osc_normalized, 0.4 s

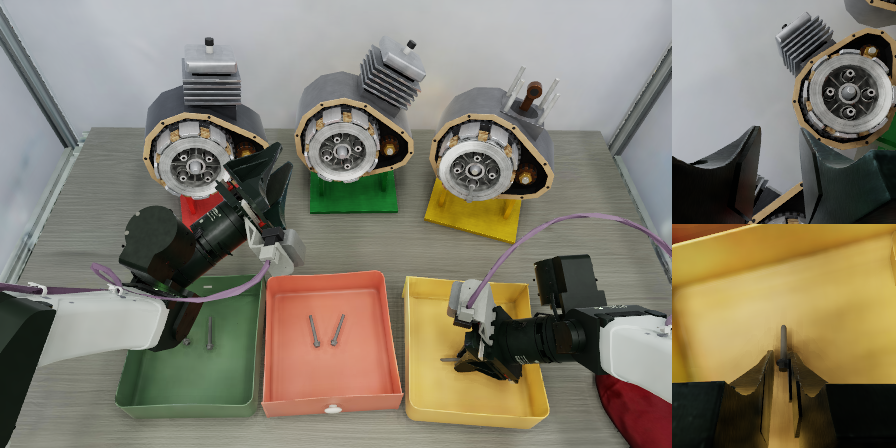R 271 -186 30, 20 71 -68, 96 -28 -1, 9. L 450 79 247, 61 -76 23, -9 -35 -93, 31. Camera 4 0 709, 60 1 -80, 2 -100 0

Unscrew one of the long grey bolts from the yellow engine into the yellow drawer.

[-0.002, -0.002, 0.005, 0.005, -0.001, 0.000, 1.00, 0.000, 0.000, 0.000, 0.000, 0.000, 0.000, 0.32]
